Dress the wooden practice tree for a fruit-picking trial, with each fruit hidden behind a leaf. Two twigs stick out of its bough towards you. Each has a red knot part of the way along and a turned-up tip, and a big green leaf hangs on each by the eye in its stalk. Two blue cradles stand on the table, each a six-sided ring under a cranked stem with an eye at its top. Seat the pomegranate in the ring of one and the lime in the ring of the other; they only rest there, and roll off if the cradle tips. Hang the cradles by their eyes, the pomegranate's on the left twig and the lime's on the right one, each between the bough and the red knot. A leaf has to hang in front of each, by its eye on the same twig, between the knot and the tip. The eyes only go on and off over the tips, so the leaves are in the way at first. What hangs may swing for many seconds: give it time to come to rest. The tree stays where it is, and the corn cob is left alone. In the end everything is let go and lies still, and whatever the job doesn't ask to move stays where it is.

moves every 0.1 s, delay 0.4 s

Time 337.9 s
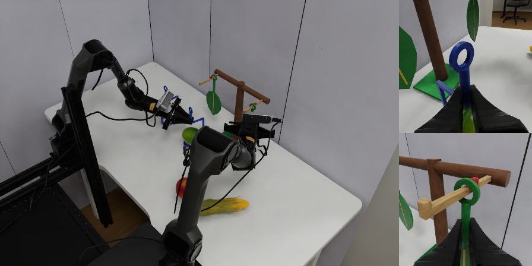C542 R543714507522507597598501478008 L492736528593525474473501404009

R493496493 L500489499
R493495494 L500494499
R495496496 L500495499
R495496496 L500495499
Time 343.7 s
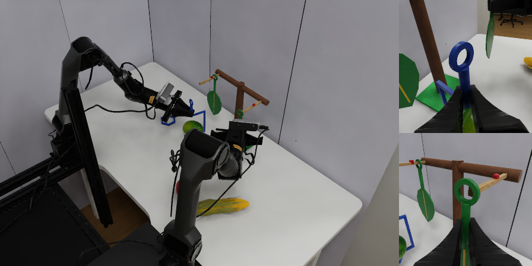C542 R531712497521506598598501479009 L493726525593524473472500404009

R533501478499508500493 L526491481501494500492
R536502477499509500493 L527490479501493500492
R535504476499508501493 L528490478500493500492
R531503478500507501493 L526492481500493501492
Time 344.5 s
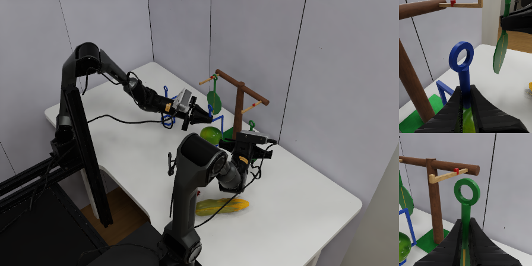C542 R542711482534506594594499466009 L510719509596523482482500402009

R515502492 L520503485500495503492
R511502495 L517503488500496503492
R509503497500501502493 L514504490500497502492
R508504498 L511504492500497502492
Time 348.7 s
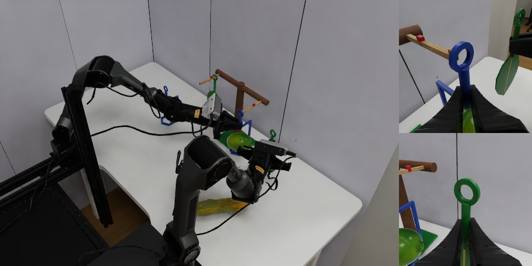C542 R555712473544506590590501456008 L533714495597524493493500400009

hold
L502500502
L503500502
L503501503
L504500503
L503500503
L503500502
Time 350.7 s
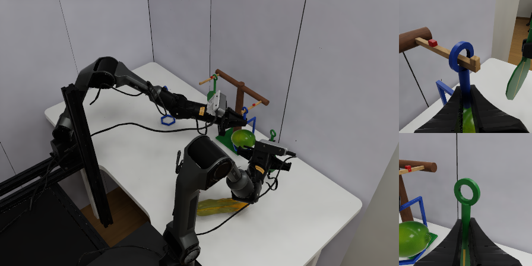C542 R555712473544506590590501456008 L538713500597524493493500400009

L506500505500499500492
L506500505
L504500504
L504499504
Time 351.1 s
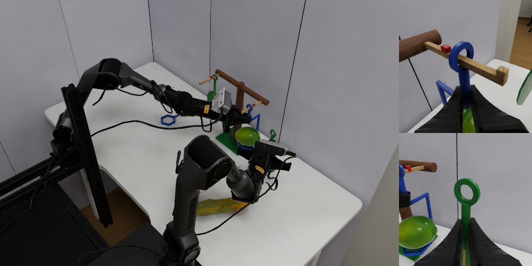C542 R555712473544506590590501456008 L541713503597524493493500400009

L505499504
L505499504
L505499504
L503500503
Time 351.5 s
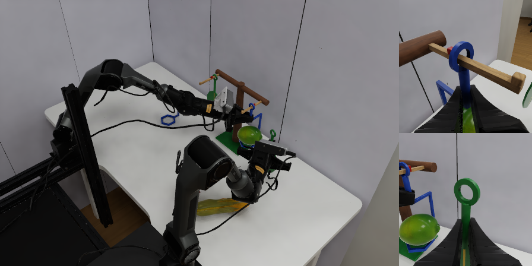C542 R555712473544506590590501456008 L543713504597524494494500400009

L501500502
hold
hold
hold
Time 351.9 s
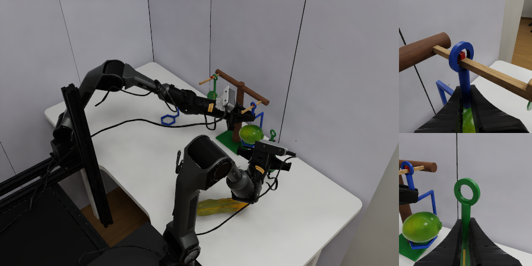C542 R555712473544506590590501456008 L545713505597524494494500400009

L501500501
L503500502
L505500504
L506500505
L505502504
L504504504
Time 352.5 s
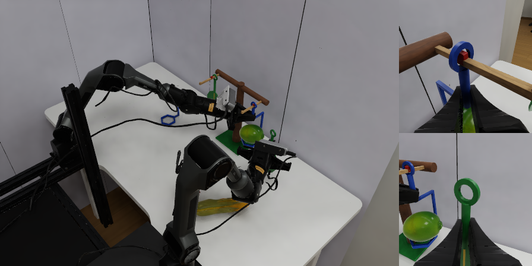C542 R555712473544506590590501456008 L545713506597524494494500400009

L503505502
L502506501
L502503500
hold
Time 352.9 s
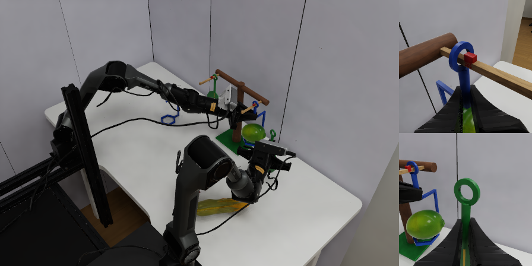C542 R555712473544506590590501456008 L547714507597524494494500400009

hold
hold
hold
hold
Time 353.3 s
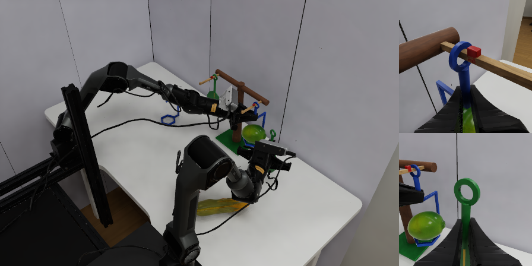C542 R555712473544506590590501456008 L547715508597524494494500400009

hold
hold
L500501500501500500522
L499501500501500500522
L499501501500500500516
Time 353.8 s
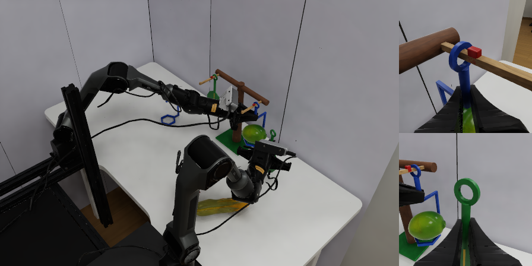C542 R555712473544506590590501456008 L547715508597524494494500400009

hold
hold
hold
hold
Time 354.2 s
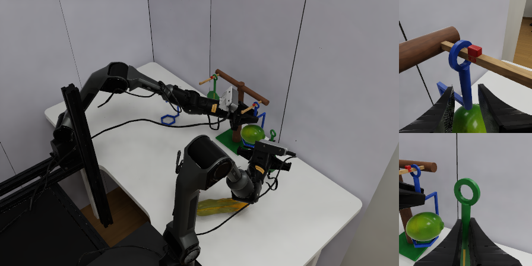C542 R555712473544506590590501456008 L548715508597523494494501400029

hold
hold
hold
hold
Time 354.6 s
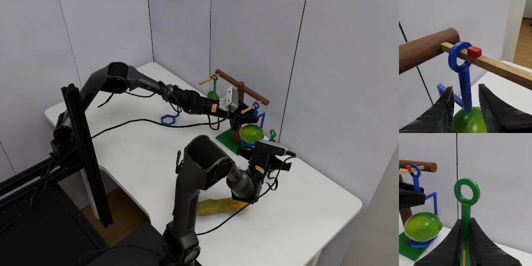C542 R555712473544506590590501456008 L548715508597523494494501400030

hold
hold
hold
hold
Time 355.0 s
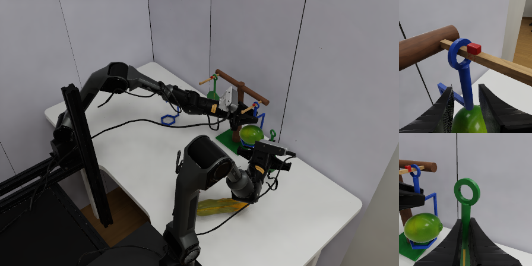C542 R555712473544506590590501456008 L547716508597524494494500400030

hold
hold
hold
hold
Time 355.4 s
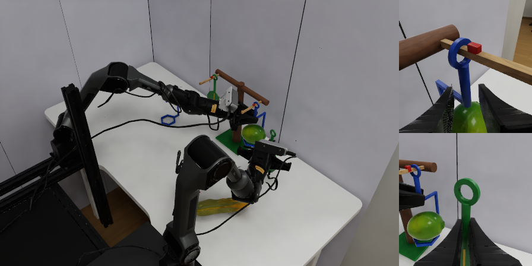C542 R555712473544506590590501456008 L547716508597524494494500400030

hold
hold
hold
hold
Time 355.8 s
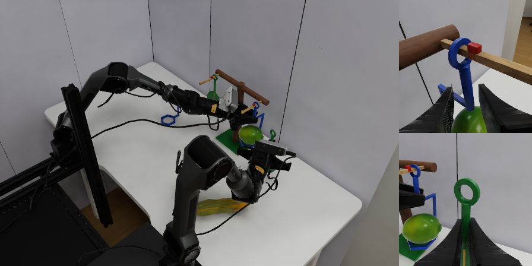C542 R555712473544506590590501456008 L547716508597524494494500400030

hold
hold
hold
L495498500
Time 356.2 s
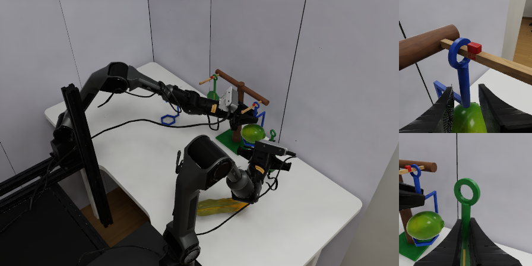C542 R555712473544506590590501456008 L547716508597524494494500400030

L489498500
L480497501
L474496502
L466498503
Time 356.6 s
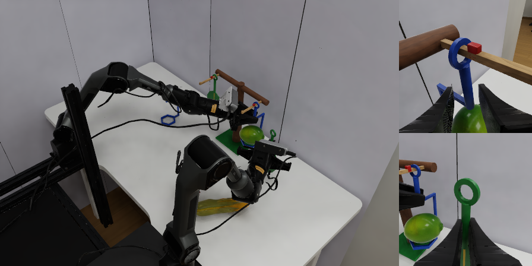C542 R555712473544506590590501456008 L547716508597524494494500400030

L461499504
L469500503
L468499499501500499510
L465498495500500499510
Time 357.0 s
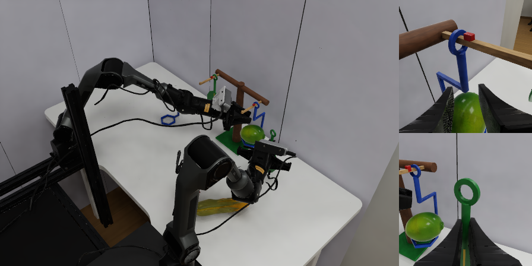C542 R555712473544506590590501456008 L540716508597524494493500400030

L465498493500500499506
R495500501 L465497490500500499520
R489500502500499500493 L464497485500500499519
R487501502 L467497484500500500510
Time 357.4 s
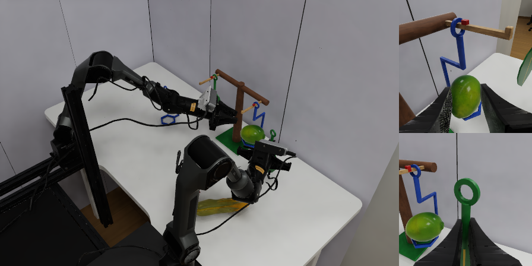C542 R555712473544506590590501456008 L528716508597524493493499400036

R475500503500497499493 L465498484501500500520
R465498505500496498493 L463499486501500500520
R464496505500496498493 L466500488501500500510
R466495513501496498493 L468501490501499500518
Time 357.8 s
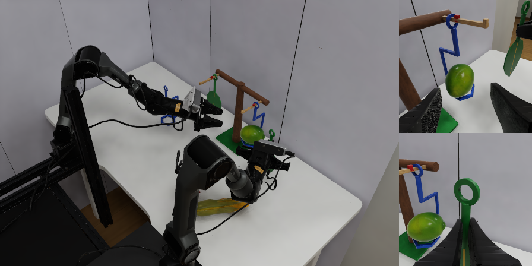C542 R554713473543507590590501456008 L516715505597524494494499400058

R468494521502496498493 L468502492501499500517
R469496525501496499493 L468503493501499500509
R478497517 L478503495
R486499518500499499493 L486502497501499500507
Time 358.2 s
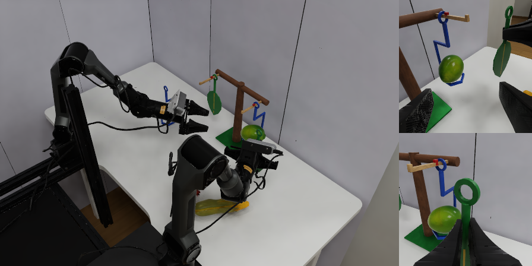C542 R544714476539508592592501461008 L504714501597524494494499400081

R491498520500499499493 L491501498501500500506
R492498522 L492501497
R494499519500499499493 L494501497
R495499515 L495501497
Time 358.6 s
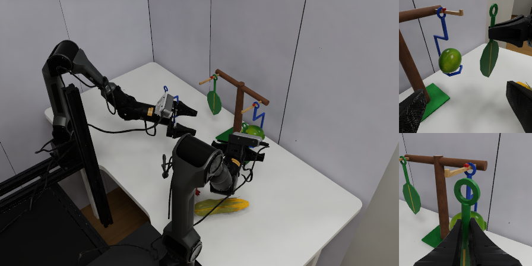C542 R534713483534507594594501466008 L495715500597525495495499400095

R496499512 L496501498
R497499508 L497501498
R498500507500499499493 L498501498
R498500508 L499501498
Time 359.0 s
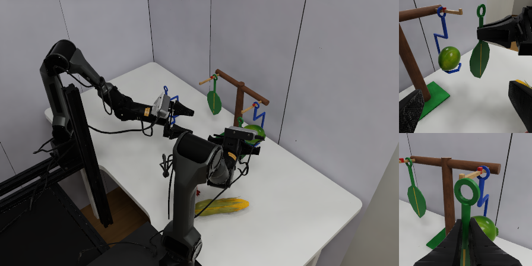C542 R531712489533506594594501467008 L492715500597524495495499400099

R497499509 L500501498
R495498510 L500501498
R497499507 L500501498
R499499504 L500501498
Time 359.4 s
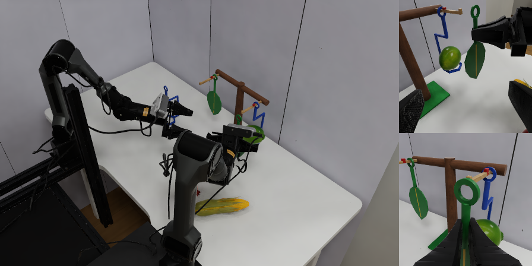C542 R530713492532506594595501468008 L491715500597524495495499400099

R500499502
hold
hold
hold
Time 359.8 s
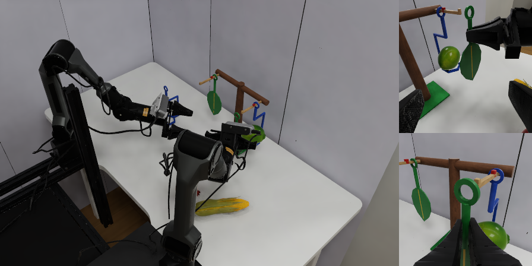C542 R529713494531506595595501469008 L491715499597524495495500400099

hold
hold
hold
hold
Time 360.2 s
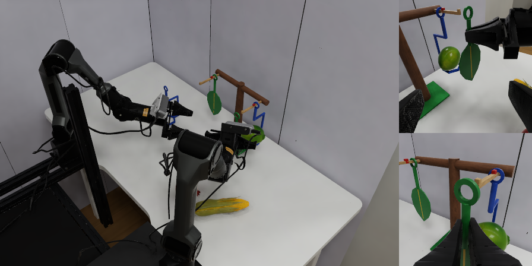C542 R529712495531506595595500469008 L491715499597524495495500400099

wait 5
R503500502 L503505497501500503500
R506500503 L505510493502501507500
R509500505 L508518485503504513500
R509501505 L511524480503506518500
R508501505 L510527476504507521500
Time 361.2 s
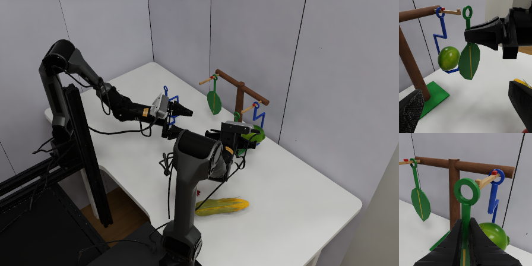C542 R529712495531506595595500468008 L491715499597524495495500400099

R506501503 L507528475505508522500
R505501502 L502527475505508523500
R504501501 L499525476505508523500
R503501501 L496523476506509523500
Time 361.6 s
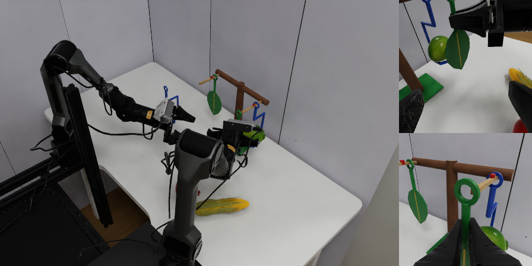C542 R531712497532506595595499468008 L493720494593537492491502400099

R502501500 L493521476506509522500
R502502500 L489518477506509522500
R502501499 L486516478506509522500
R502501499 L483514479507510522500
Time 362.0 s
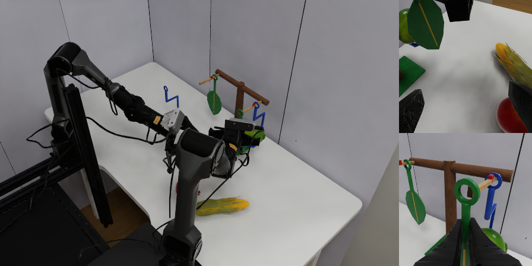C542 R532712498532506595595499468008 L494728486580558486481503402099

L482512480507510520500
L486508487505507515500
L487505490504506513500
L488503492504505512500
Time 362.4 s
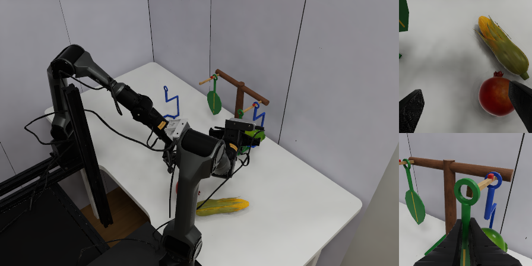C542 R533712498532506595595499468008 L490733478562576483471503404099

L488503491504505511500
L489502492503504510500
L492502496503503507500
L493501497503503506500
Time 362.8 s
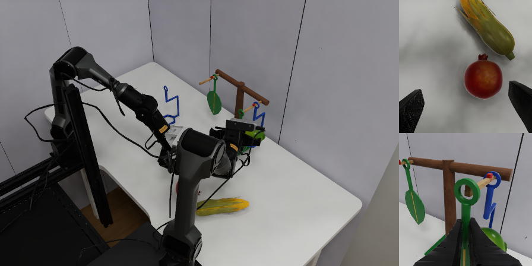C542 R533712498531506595595500469008 L486736474547586483462502407099

L493500497503503506500
L492500496503504507500
L492500496503504507500
L494500498502503505500
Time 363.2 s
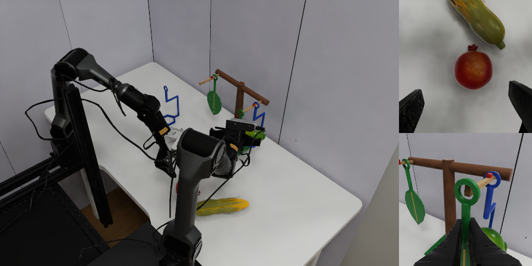C542 R533712498531506595595500469008 L482737471539591483459501409099

L497500499502501503500
hold
hold
hold
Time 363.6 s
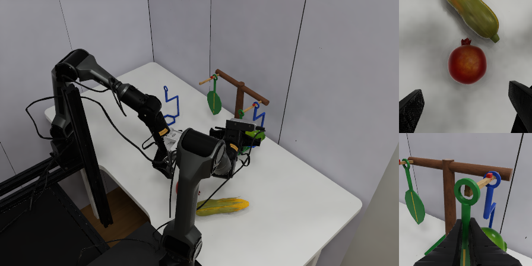C542 R533712498531506595595500469008 L480737470533593484455501411099

L500499502
hold
hold
hold
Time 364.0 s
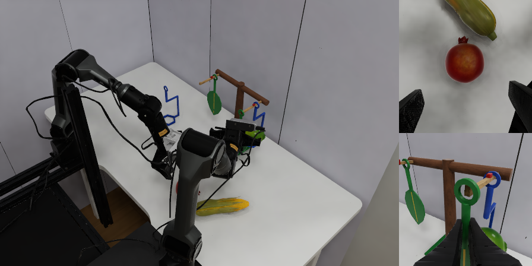C542 R533712498531506595595500469008 L480737469532594484454500411099

hold
hold
R499500501 L502506499
R498500502 L504512497
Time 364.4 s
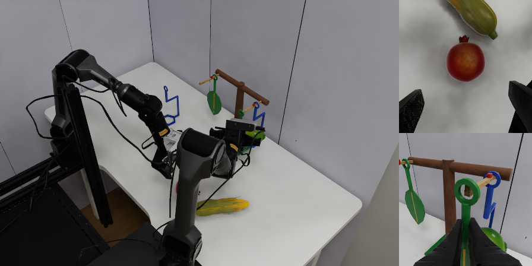C542 R533712498531506595595500469008 L480736469531594485454501411099

R500500503 L509525494
R503500502 L513534491
R502499502 L511527493
R502499502 L510527493
R502500502 L510525494
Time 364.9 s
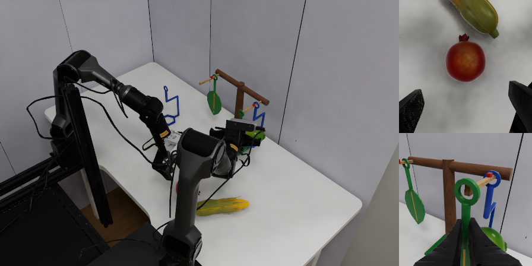C542 R533713498531506595595500469008 L480739469530594486455501411099

R502500502 L509522495
R502501501 L509520495
R501501501 L509516495
R501501501 L509514495
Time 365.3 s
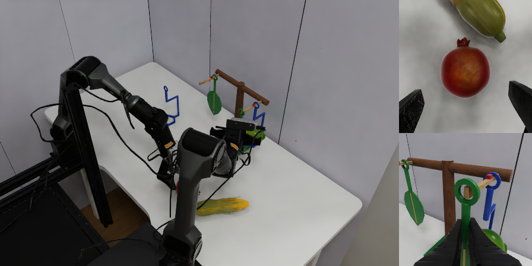C542 R533712499531506595595500469008 L483749467530594486455501411099

R501501501 L508511496
R501502501 L506507497
L506506497
L506506497
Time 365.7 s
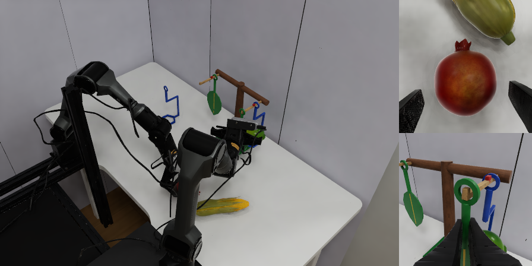C542 R534712499531506595595500469008 L485756466529595486455501411099

L506506497
L506507497
L505504497
L504502497
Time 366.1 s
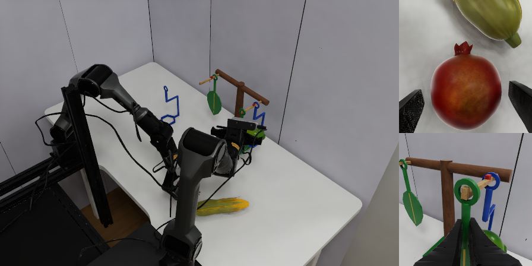C542 R534712499531506595595500469008 L486760466529595486455501411099

L503499498
L503498498
L503499498
L503498498
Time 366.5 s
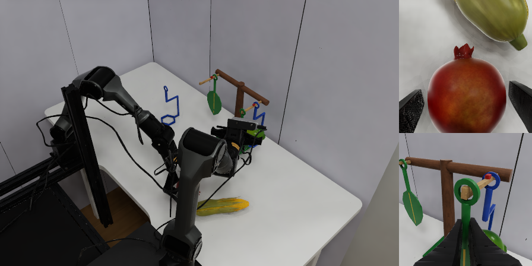C542 R534712499531506595595500469008 L487762465529595486455501411099

L502499498
L501499499499501499460
L501499499499501500460
L500500500499500500470
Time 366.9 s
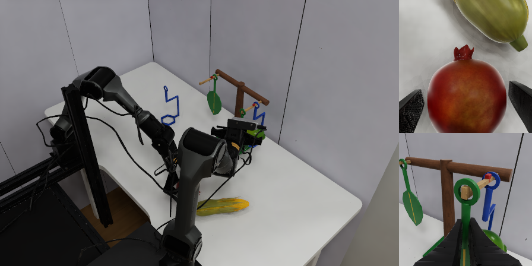C542 R534712499531506595595500469008 L487762465530594486455501411099

L500500501500500500482
L500500502500500500482
L500500502500500500482
hold
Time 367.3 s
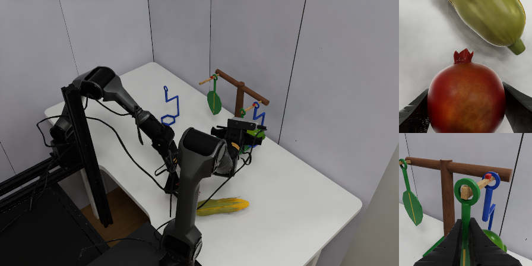C542 R534712499531506595595500469008 L488762464531594485454501411074

hold
hold
hold
hold
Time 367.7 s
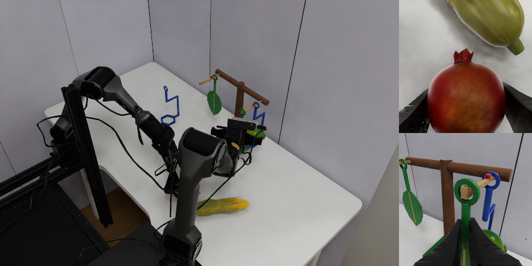C542 R534712499531506595595500469008 L488762464531594485454500411074

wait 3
R502499501 L499495500
R503499503 L499490500
R503500503 L499484500
R502502503 L499479500
R502503502 L500478500
R502502501 L501480500
R501501501 L502482499
L502485499
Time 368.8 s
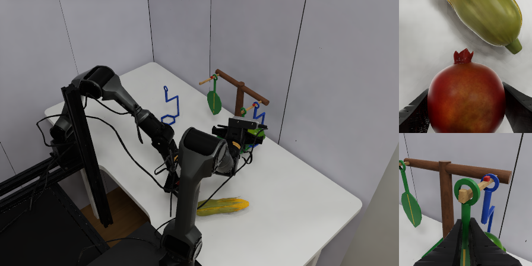C542 R535712500531506595595500468008 L487760464530594485454500411074

R500502501 L502485500
R501502501 L502485500
R501503501 L502484500
L502486500
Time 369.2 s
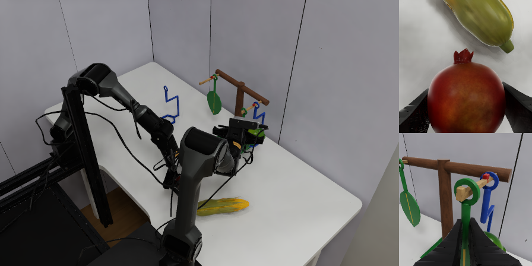C542 R536713500532506595595500468008 L487756464530594484454500411074

L503489500
L503491500
L502492500
L502492500
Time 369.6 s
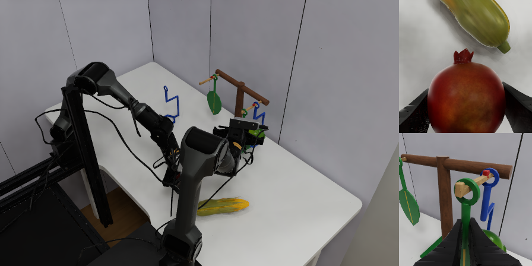C542 R536714501532507595595500468008 L487753464530594484454500411074

L502493500
L502494500
L502496500
hold
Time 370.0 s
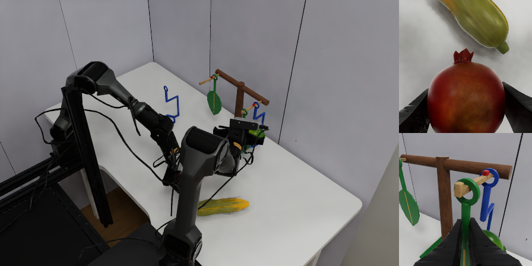C542 R536714501532507595595500468008 L487752464530594484454500411074

R499500500501500500523
R499500500501500500523
R500500500500500500517
hold
